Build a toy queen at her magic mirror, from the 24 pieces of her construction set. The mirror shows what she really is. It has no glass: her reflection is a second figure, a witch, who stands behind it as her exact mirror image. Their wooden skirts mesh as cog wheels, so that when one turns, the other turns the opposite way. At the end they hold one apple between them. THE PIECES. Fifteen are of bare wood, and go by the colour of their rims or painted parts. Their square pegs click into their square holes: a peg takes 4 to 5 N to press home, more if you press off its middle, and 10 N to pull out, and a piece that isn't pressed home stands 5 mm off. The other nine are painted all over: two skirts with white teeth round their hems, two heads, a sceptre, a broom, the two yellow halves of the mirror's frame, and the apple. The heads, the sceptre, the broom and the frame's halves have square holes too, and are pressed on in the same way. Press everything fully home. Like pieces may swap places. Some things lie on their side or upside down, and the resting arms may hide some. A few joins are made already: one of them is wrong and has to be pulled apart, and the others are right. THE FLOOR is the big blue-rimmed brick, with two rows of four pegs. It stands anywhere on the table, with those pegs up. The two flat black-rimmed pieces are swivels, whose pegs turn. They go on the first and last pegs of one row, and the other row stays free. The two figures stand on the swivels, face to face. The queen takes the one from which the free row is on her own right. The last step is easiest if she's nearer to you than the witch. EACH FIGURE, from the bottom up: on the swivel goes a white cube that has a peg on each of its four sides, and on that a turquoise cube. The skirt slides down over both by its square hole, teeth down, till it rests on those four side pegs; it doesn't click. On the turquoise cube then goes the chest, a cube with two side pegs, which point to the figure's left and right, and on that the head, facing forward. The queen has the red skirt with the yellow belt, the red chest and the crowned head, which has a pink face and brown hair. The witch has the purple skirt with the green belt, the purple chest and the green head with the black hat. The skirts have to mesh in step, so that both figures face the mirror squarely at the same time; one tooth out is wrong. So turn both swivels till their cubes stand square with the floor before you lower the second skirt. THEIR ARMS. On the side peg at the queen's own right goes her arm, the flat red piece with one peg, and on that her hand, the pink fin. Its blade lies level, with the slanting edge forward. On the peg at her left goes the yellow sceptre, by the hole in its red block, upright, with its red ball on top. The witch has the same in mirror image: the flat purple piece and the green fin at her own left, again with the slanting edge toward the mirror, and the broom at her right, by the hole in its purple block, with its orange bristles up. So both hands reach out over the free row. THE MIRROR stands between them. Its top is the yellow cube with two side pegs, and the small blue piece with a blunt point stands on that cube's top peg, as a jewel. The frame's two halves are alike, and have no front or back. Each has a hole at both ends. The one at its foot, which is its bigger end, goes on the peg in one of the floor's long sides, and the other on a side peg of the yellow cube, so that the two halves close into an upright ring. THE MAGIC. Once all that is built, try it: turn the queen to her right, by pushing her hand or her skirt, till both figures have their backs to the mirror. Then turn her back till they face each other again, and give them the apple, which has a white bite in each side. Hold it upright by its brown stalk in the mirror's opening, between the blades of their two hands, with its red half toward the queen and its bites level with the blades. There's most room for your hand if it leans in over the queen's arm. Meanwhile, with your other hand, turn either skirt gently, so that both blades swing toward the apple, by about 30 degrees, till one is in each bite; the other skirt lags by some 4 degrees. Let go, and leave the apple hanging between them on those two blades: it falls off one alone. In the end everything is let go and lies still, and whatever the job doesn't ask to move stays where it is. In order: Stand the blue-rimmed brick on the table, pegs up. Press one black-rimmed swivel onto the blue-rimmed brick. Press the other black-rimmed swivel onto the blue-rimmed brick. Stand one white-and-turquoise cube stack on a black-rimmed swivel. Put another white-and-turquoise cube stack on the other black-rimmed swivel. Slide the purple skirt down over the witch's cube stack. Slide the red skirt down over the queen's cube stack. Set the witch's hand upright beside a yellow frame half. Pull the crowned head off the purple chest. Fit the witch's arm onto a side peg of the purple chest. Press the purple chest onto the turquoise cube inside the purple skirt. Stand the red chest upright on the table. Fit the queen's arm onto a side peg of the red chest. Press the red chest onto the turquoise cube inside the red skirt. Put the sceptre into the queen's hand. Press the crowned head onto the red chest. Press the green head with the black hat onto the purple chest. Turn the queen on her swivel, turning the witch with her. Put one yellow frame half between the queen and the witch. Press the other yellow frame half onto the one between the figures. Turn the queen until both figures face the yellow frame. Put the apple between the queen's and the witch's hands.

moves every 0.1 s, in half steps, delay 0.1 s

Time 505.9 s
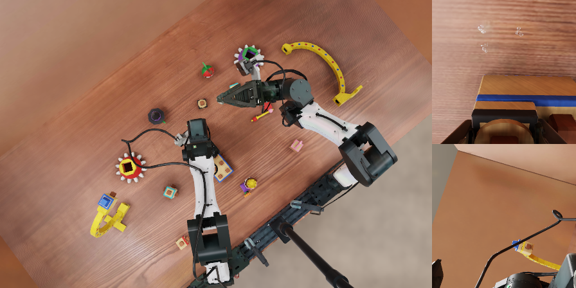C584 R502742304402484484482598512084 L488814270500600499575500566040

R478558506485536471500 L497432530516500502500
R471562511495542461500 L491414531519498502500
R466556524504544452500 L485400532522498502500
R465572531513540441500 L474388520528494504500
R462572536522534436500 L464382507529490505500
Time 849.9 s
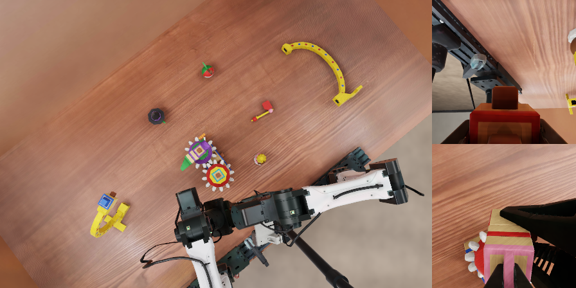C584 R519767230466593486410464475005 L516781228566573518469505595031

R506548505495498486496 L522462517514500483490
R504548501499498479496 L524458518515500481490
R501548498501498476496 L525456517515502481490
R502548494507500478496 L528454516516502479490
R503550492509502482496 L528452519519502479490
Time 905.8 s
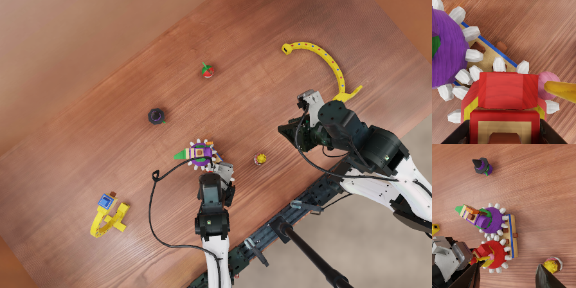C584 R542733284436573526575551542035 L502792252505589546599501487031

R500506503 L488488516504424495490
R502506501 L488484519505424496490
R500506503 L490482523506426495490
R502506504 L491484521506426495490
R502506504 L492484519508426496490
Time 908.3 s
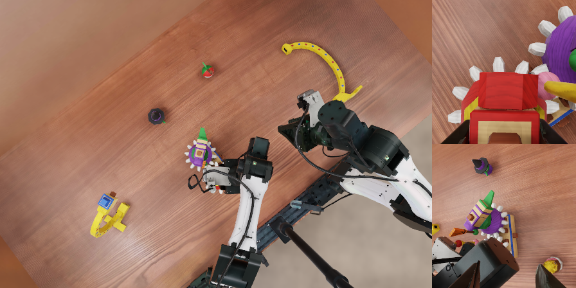C584 R542733284436573526575551542035 L501792252453588496492500600031

R500506503 L497510500
R500506503 L497510500
R502506504 L497510500
R502506504 L497510500
R500506503 L497510500
R500506503 L497510500
R500506503 L497510500
R502506504 L497510500
R502506504 L497510500
R500506503 L497510500
R500506503 L496510502
R502506504 L497510500
R502506504 L497510500
R500506503 L497510500
R500506503 L497510500
R500506503 L497510500
R500506503 L497510500
R502506504 L497510500
R502506504 L497510500
R500506503 L497510500
R500506503 L497510500
R500506503 L497510500
R502506504 L497510500
R502506504 L497510500497496498514
R500506503 L497510500497496498513
R500506503 L496510502498496499511
R500506503 L497504508
R502506504 L497500510
R502506504 L497498510
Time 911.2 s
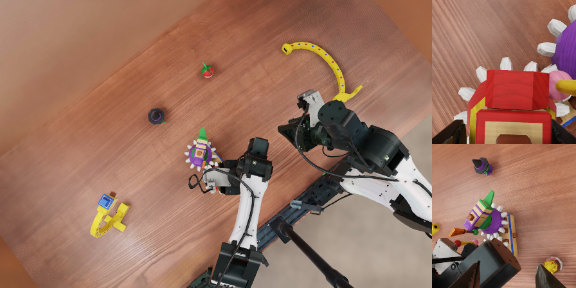C584 R542733284436573526575551542035 L501793250453588493491503600043

R500506503 L508476522510500497500
R500506503 L519452530515502497500
R500506503 L529432531515504494500
R502506504 L537422531516506492500
R502506504 L537416524517518485500
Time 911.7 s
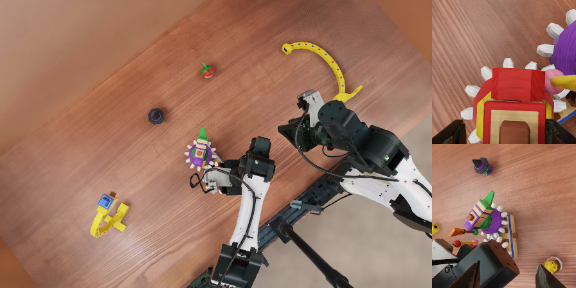C584 R542733284436573526575551542035 L502787250452588492492504600043

R500506503 L532410517517530478500
R502506501 L519426502508552473500
R500506503 L510444490501572470500
R502506504 L504460485498590473500
R502506504 L501468486497600478500
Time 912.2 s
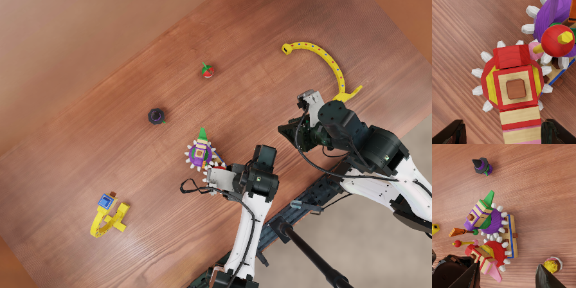C584 R542733284436573526575551542035 L506778248465593506522502598043

R500506503 L502462491504606485500
R500506503 L503458492509608492500
R500506503 L502460491514610498540
R502506504 L501462493518610506540
R502506504 L502472494522606514526
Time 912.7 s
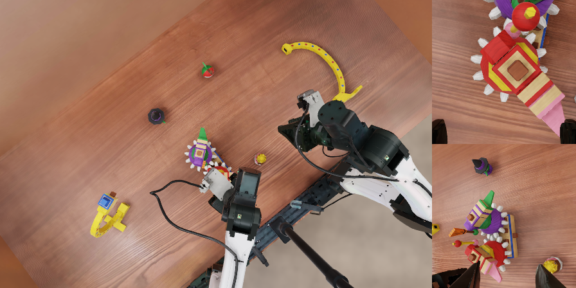C584 R542733284436573526575551542035 L504773244482595527574495567082

R500506503 L502482497524604518509
R502506501 L502498501522590520500
R500506503 L502506507521578522500
R500506503 L506508512518558516500
R502506504 L506504515514540511500
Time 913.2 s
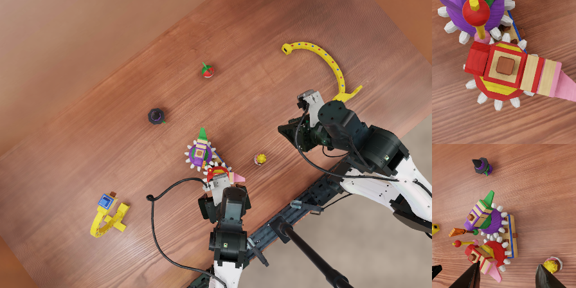C584 R542733284436573526575551542035 L504777242491589544597498523091

R502506504 L505490516511524506500
R500504503 L503482515510516503500
R500506503 L502480517510510500500
R500506503 L501486518508506499500
R502506504 L504486518508504499500
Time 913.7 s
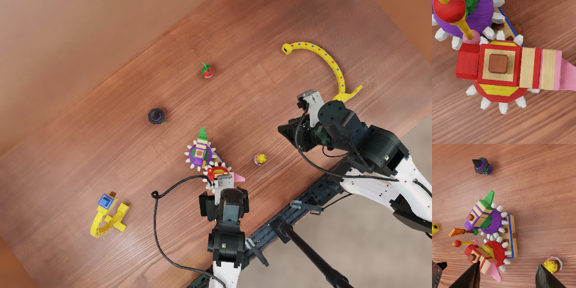C584 R542733284436573526575551542035 L504779242492589545599501514091

R500506503 L502484517508504499500
R500506503 L502482517508504499500
R502506504 L502482517508504499500
R502506504 L502482517508504499500
R500504503 L502480517508504499500
R502506501 L502480517508504499500
R500506503 L502480517508502499500
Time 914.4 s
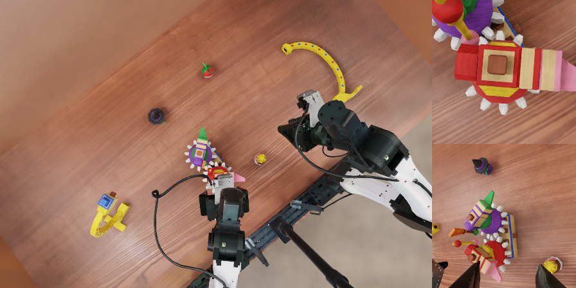C584 R542733284436573526575551542035 L504780242492589544599502513091

R502504504 L502480517510502497500
R502506504 L502480517510502497500
R500506503 L502480514508502499500
R502504501 L500482513507502498500
R500506503 L500482513508502499500
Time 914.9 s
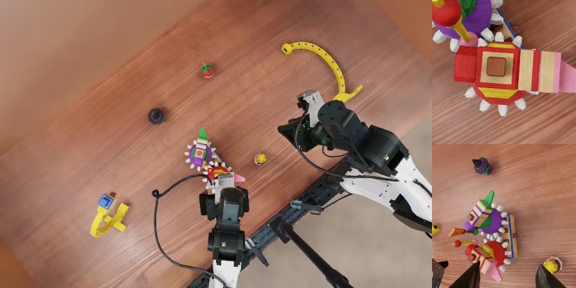C584 R542733284437573526575551542035 L504780243493589545599501513091

R502504504 L502480514508502499500
R502506504 L502482514508502499500
R500504503 L502482514508502499500
R500504503 L502482514508502499500
R500504503 L500482513507502498500
R502504504 L500482513507502498500
R502504504 L501482511507502498500
R500504503 L501482511507502498500
R502504501 L501482511506502499500
R500504503 L501482511506500499500
R500504503 L501482511507500498500
R502504504 L501482511507500498500
R502504504 L498508516503506500500
R500504503 L494534521498510499500
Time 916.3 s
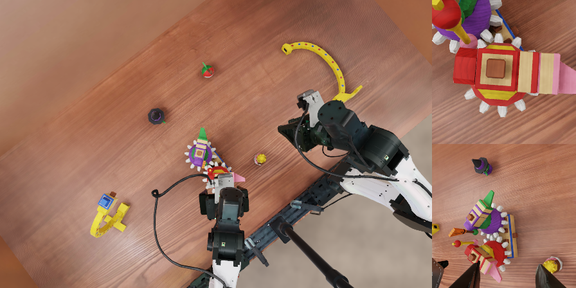C584 R542733284437573526575551542035 L504779244493588546599501512091

R502504501 L495550529498512499500
R502504504 L499552534500512497500
R502504504 L501538534502510497500
R502504501 L502530527501508498500
R502504501 L502516514
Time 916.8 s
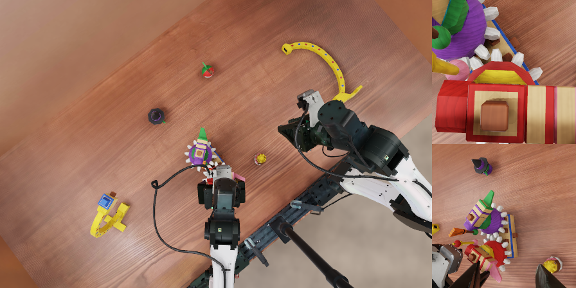C584 R542733284437573526575551542035 L503789251497588547600500508091

R500504503 L501508506
R502504504 L499502502500502500500
R502504504 L498498503503502500500
R500504503 L498498503
R502504501
R502504501
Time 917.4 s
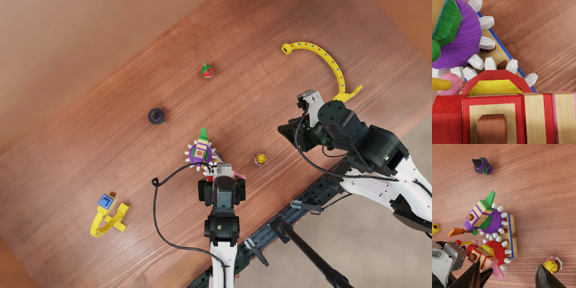C584 R542733284437573526575551542035 L503789252497588548600499507091

R502504504
R502504504
R500504503
R502504501
R502504504
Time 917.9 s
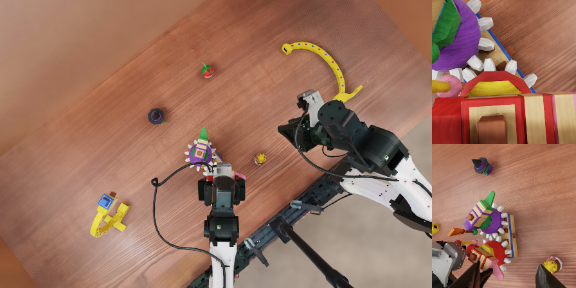C584 R542733284437573526575551542035 L503789252498588548600499506091

R502504504
R500504503
R502504501
R502504501
R500504503
R502504504
R502504504
R500504503
R502504501
R500504503
R500504503
R502504504
R502504504
R500504503
R502504501
R502504501
R500504503
R502504504 L501488511503492500500
R502504504 L504476521506486499500
R500504503 L504476521506486499500
R502504501 L500476520506488502500
R500504503 L500490510502492501500
R502504504 L500502503499496502500
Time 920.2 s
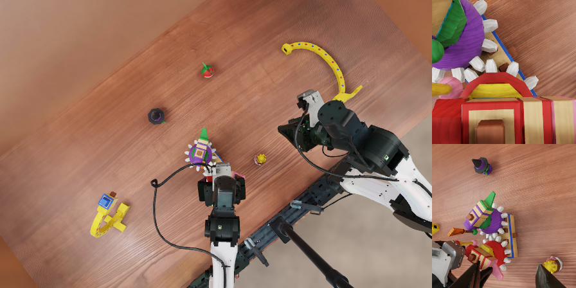C584 R542733284437573526575551542035 L503789252496587549599499511091

R502504504
R500504503
R502504501
R500504503
R500504503
R502504504
R502504504
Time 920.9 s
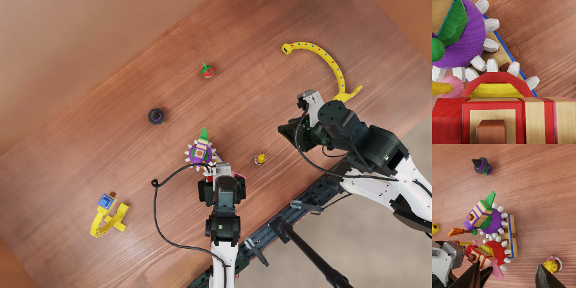C584 R542733284437573526575551542035 L503789252495588548599499512091

R500504503
R502504501 L498496503
R500504503 L498496503
R500504503
R500504503
R502504504
R502504504
R502504501
R502504501
R502504501
R502504501
R502504501
R502504501
R502504501
R502504501
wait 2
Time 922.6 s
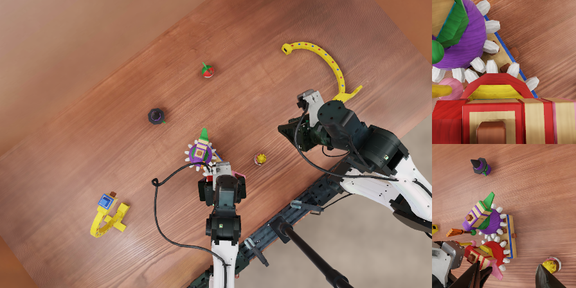C584 R542733284437573527576550542035 L503789252495588548599499513091

hold
hold
hold
L501500498500500500480
L501500498500500500480
L500500500500500500490
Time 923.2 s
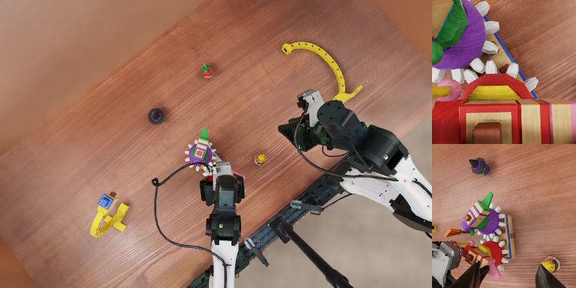C584 R542733284438573527576550542035 L503789252495588548599499512080

L500500500500498500492
L500500500500500500492
L498500499500500500492
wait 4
R500514497502490494500 L500500500500500500514
R496528495508482486500 L500500500500500500511
R495544491517464478500 L502474501506500499507
R495552491524448473500 L503446502510500500500
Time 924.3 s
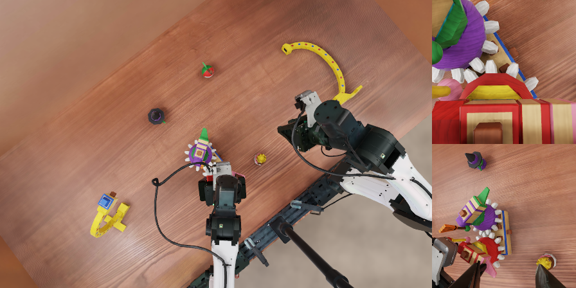C584 R542738283440577523576545547035 L503789252495588547599499512090

R496560489532432469500 L495432491510500500500
R493566487533422467500 L485426481512498501500
R492568484535412469500 L458434460506498502500
R492566484535408471500 L433442446503498502500
R492566481532404475528 L408450436502500501500
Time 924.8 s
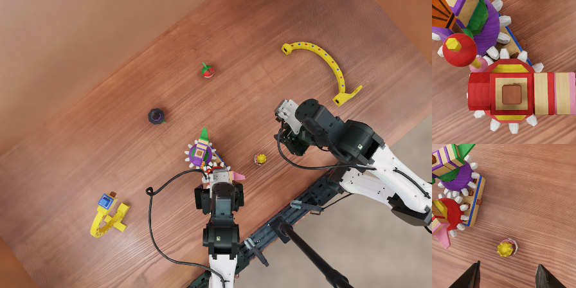C584 R542753282452587513555519581035 L496778244491589546599502516090

R489566479530402478527 L400454433502506501500
R486566479526400480513 L405470456500512500500
R484564482524398483500 L417484483501516498500
R484564482521398486500 L433498531500518497500
R484564482519396489500 L441510566498516493500
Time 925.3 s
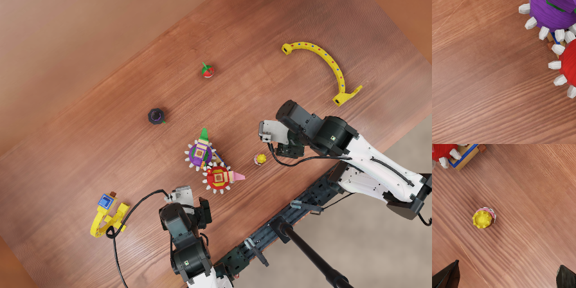C584 R542768279466594499502501600062 L473774234488591540598504520090

R485566481515396491500 L451520609498512493473
R485566481511396493500 L454526631498504493473
R486568479508394496500 L458530642496500492488
R484568478504394498500 L458534645493496492500
R484568478502396501500 L454532644494492495500
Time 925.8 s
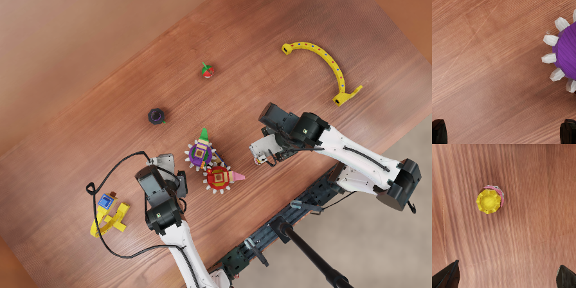C584 R542783276481597487443500582062 L462782260494594534599501515064

R484568478498398503500 L452534643492490497500
R486562479495412506500 L454534634492490497500
R488556480494424505500 L455536630492490497500
R489542481494446508500 L461536612494492498500
R488532483494462508500 L467536601496492499500
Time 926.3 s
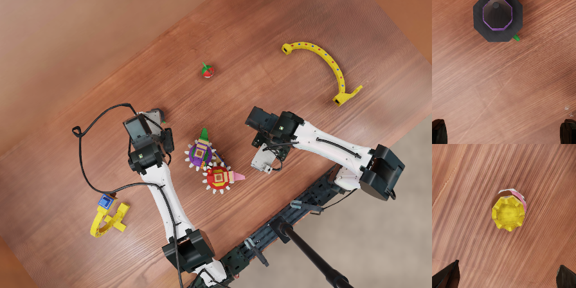C584 R540796274493597478410503544062 L451789289495596527598500517064

R490516487494478508500 L478534577496492499500
R490508490495486506500 L483534561498494499500
R491502493495492506500 L493532538498494499500
R491500493495494506500 L496530525
R491500493495496506500 L503520512
